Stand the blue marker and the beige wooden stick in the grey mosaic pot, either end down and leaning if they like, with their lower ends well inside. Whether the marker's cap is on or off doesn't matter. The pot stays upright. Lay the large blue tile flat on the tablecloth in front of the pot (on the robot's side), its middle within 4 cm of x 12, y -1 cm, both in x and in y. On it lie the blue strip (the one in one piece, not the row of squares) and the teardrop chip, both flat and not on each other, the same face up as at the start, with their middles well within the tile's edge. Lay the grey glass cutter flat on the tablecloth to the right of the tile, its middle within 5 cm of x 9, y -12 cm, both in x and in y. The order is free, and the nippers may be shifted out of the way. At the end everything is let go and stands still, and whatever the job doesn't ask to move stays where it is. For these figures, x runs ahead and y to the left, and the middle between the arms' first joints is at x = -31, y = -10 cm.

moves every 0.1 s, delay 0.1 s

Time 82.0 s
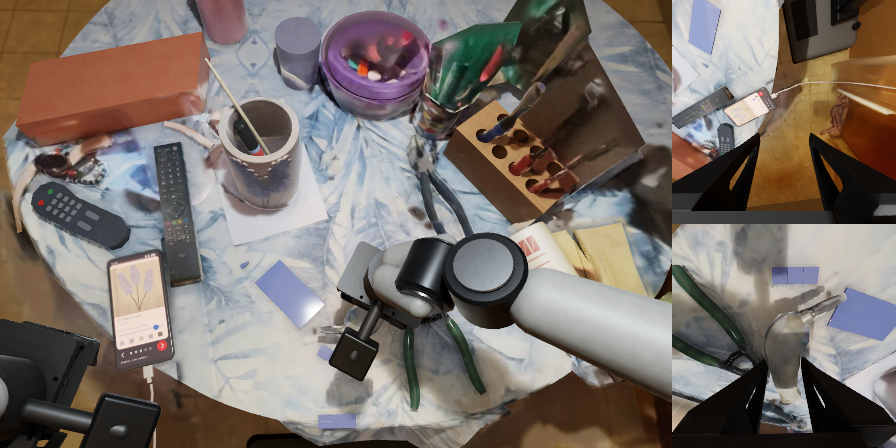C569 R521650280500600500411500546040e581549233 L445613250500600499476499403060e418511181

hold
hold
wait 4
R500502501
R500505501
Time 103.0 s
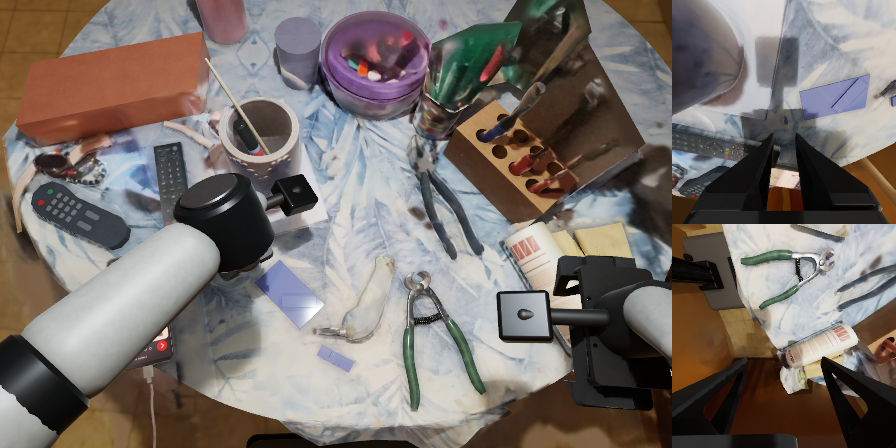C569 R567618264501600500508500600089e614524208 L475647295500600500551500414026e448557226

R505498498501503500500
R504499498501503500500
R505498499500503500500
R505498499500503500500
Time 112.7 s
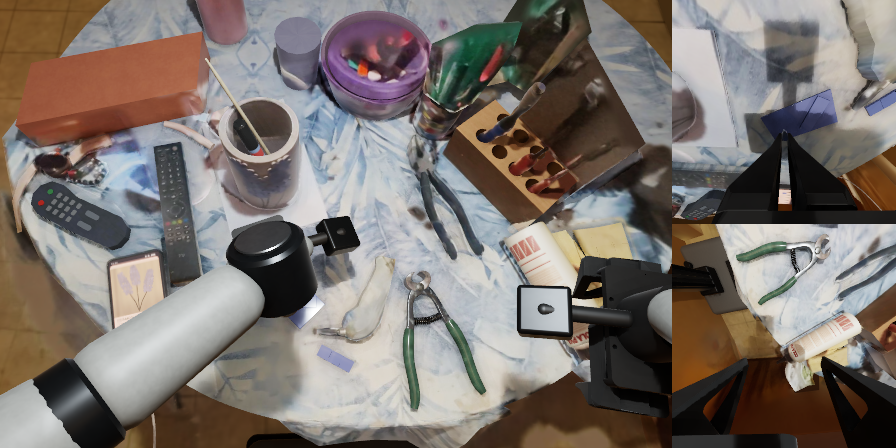C569 R570617263501600500515500599089e615523206 L486653287499600499536500407007e449561225

L500508500
L500509499
L500508499
L500507500
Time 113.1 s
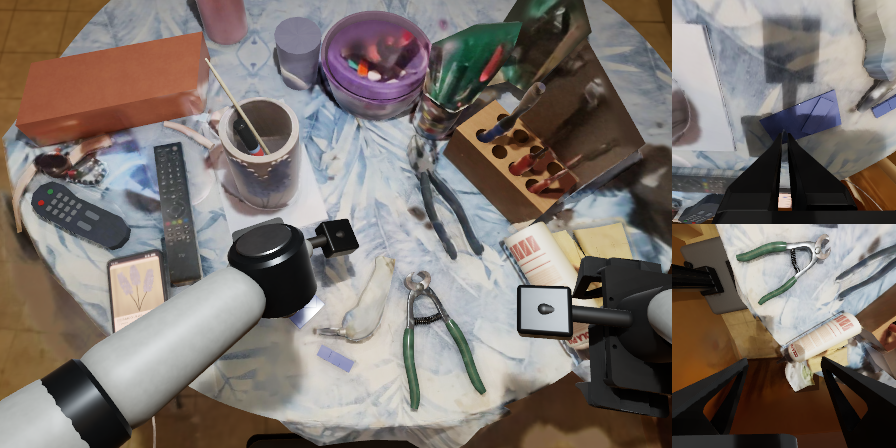C569 R570617263501600500515500599089e615523206 L486655287499600499536499407007e450562226

L500506501
L500505501
L500504501501500499514
L500503501501500499513
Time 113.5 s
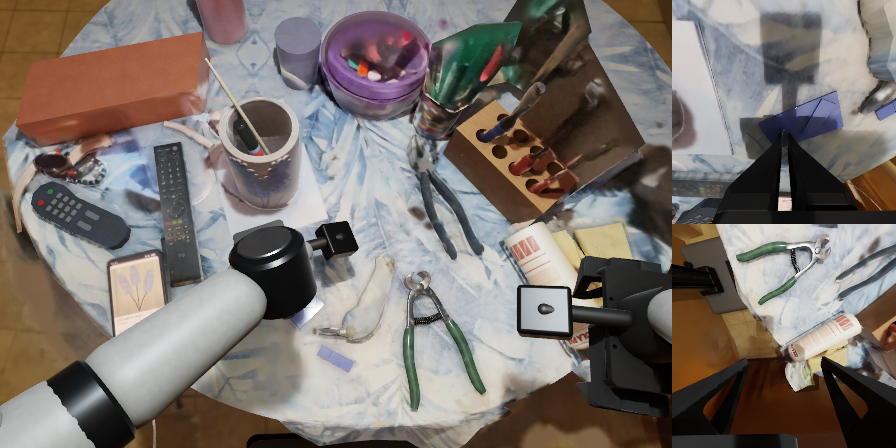C569 R570617263501600500515500599089e615523206 L486656287500600499536499407015e451562225

L500503501500500500508
L500503500
L500502500
hold
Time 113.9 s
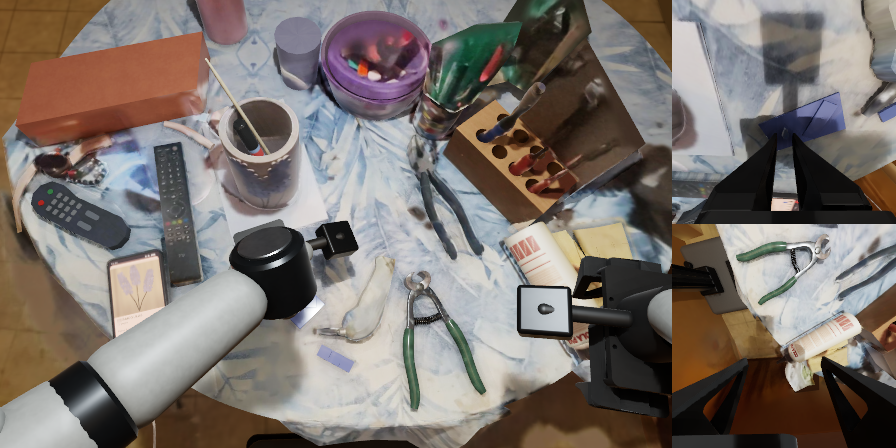C569 R570617263501600500515500599089e615523206 L486657287499600499536500407019e451563225

hold
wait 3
L500498500
L500493500
L498485499
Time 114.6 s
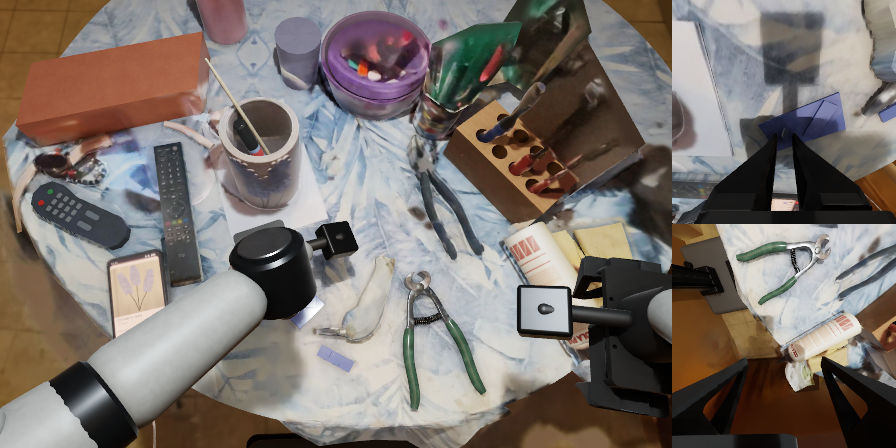C569 R570617263501600500515500599089e615523206 L487657287500600499535500406019e450562225

L497478498
L487472493
L481470487
L472472478
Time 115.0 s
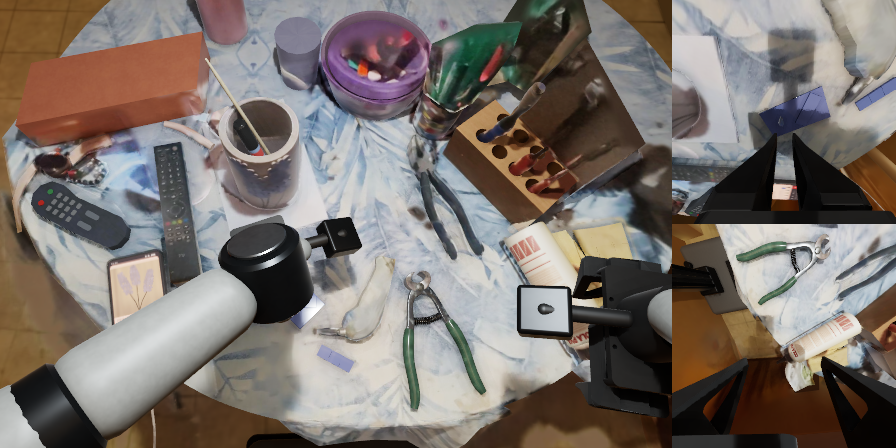C569 R570617263501600500515500599089e615523206 L485647284501600500534499406019e443557223

L465474473
L465478473
L467481476
L473483479
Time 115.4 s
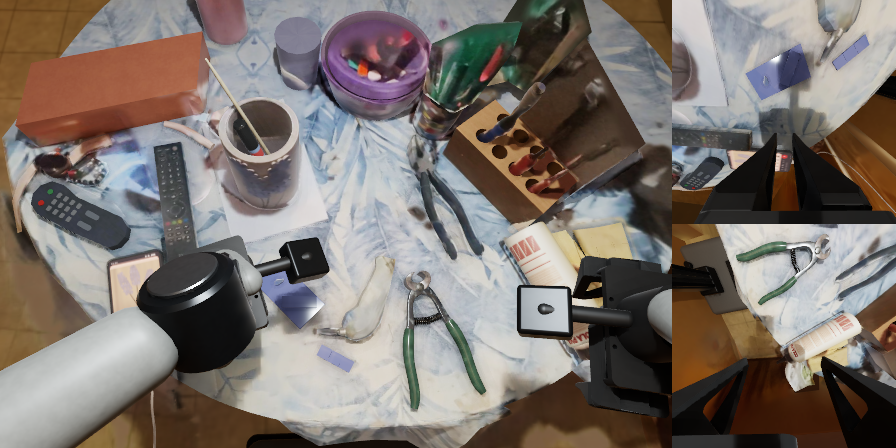C569 R570617263501600500515500599089e615523206 L475638274501600499534499406019e431549215

L474483478
L474482478
L476483480
L483489488
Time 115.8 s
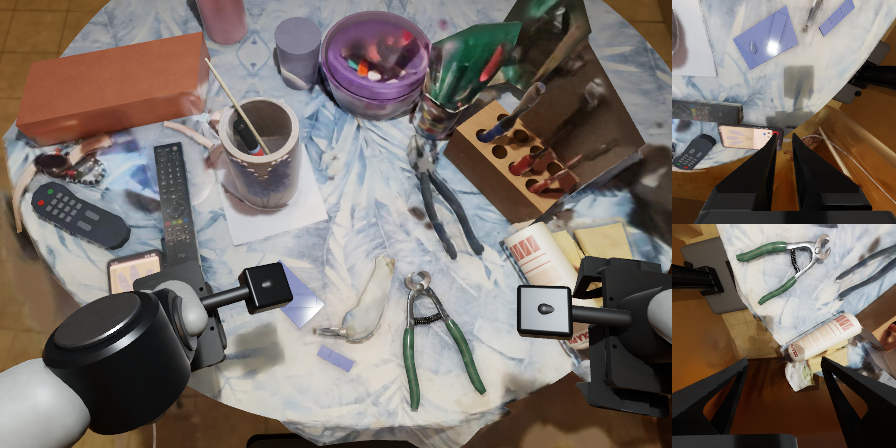C569 R570617263501600500515500599089e615523206 L465631265500600499536499407019e424542208

L488492490
L491491489
L490490489
L490492492
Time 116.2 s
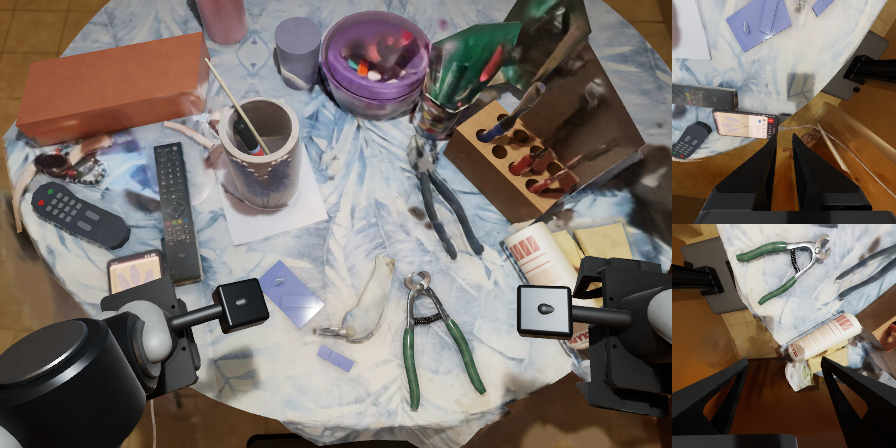C569 R570617263501600500515500599089e615523206 L461629261500600499536499407019e421537203

L493493494
L496495495
L496495495
L497495495
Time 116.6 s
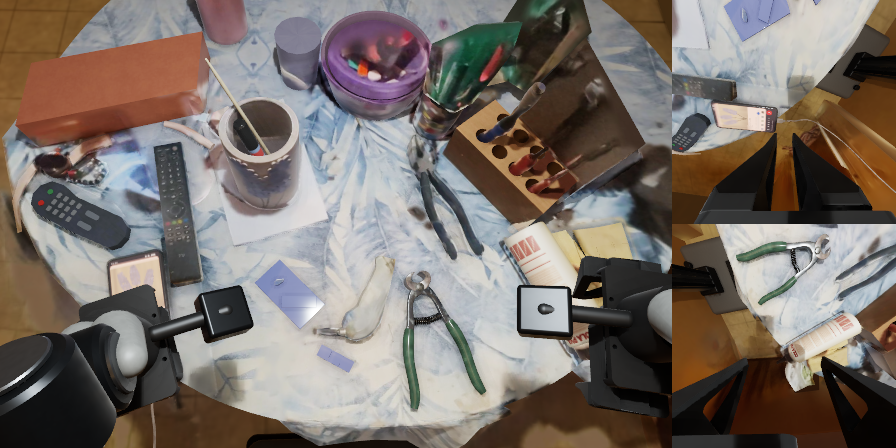C569 R570617263501600500515500599089e615523206 L459627259500600499536499407019e419534201

L497495496
L497496496
L497496496
L498496496
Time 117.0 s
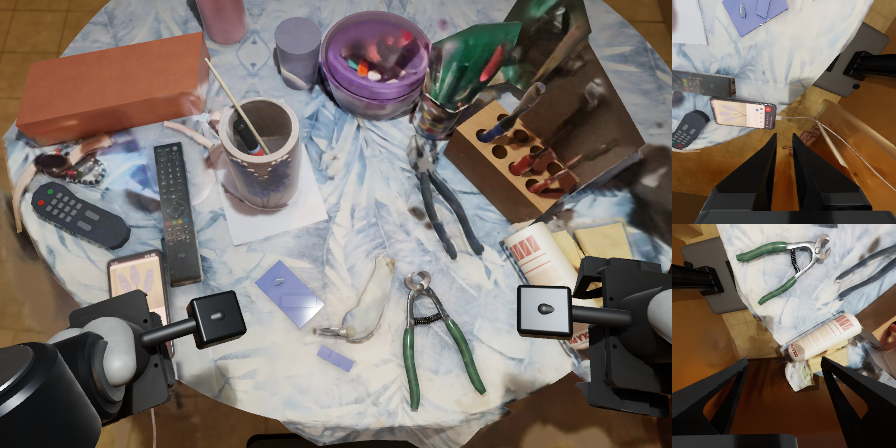C569 R570617263501600500515500599089e615523206 L458626258500600499536499407019e419533199

L499497498
L501498499
L501498499
L501498499
L501498499
L501498499
L501498499
hold
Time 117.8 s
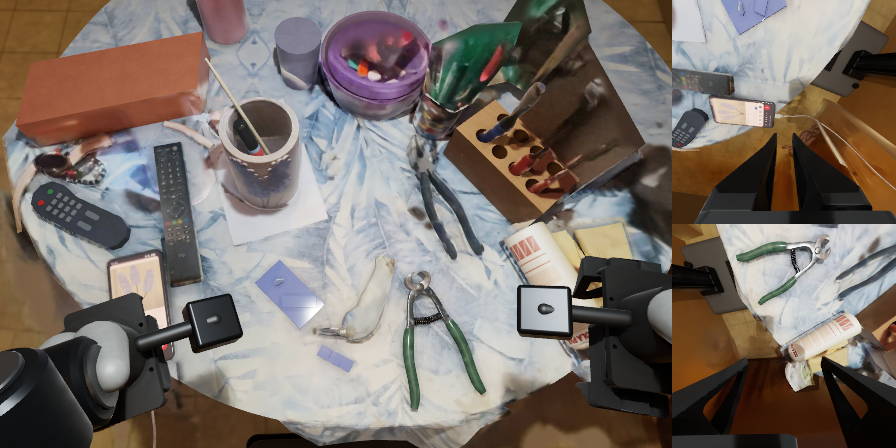C569 R570617263501600500515500599089e615523206 L457625257500600499536499407019e418532199

hold
hold
hold
hold
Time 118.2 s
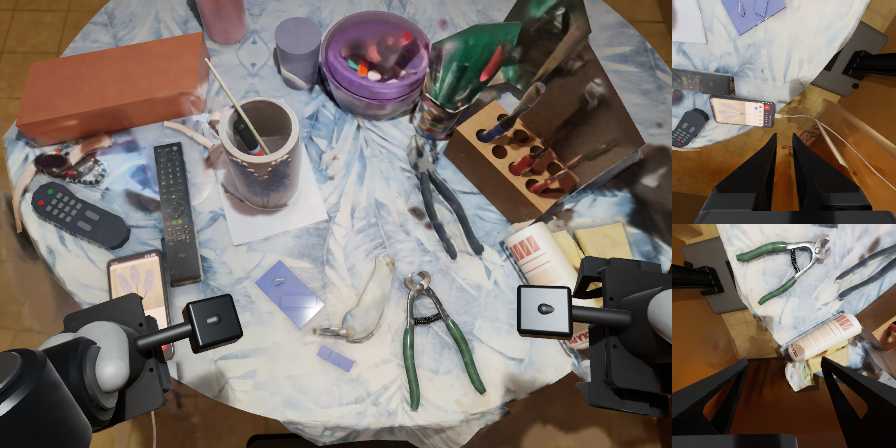C569 R570617263501600500515500599089e615523206 L457625257500600499536499407019e418532199

hold
hold
hold
hold
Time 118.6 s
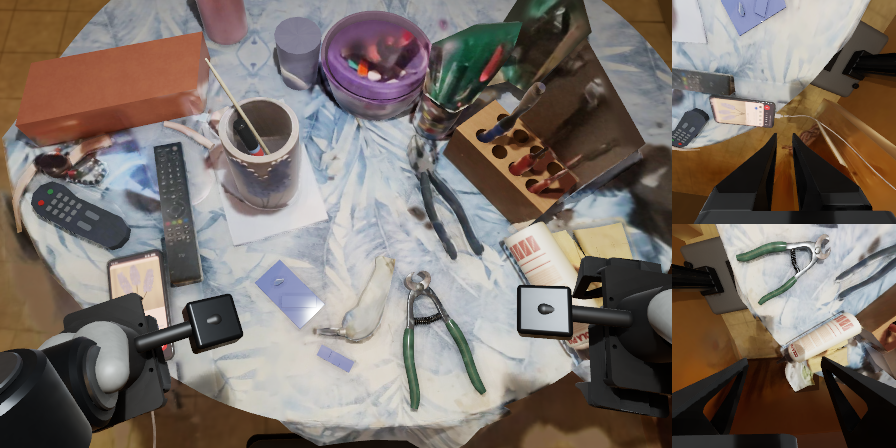C569 R570617263501600500515500599089e615523206 L457625257500600499536499407019e418532199

hold
hold
hold
hold
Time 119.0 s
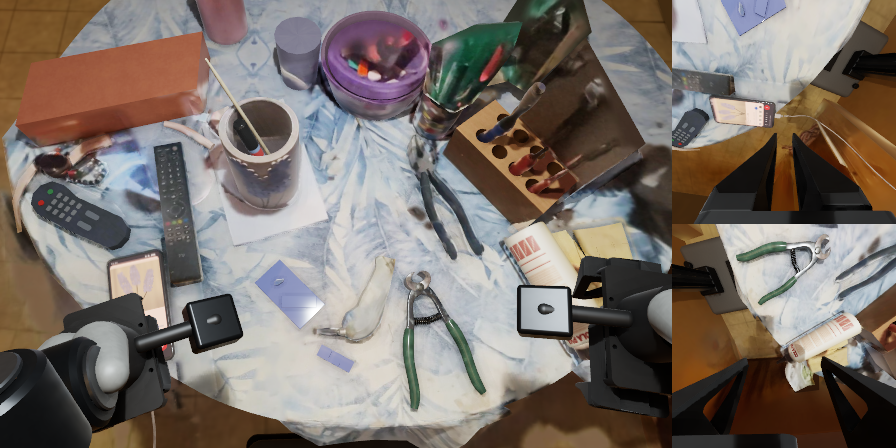C569 R570617263501600500515500599089e615523206 L457625257500600499536499407019e418532199

done
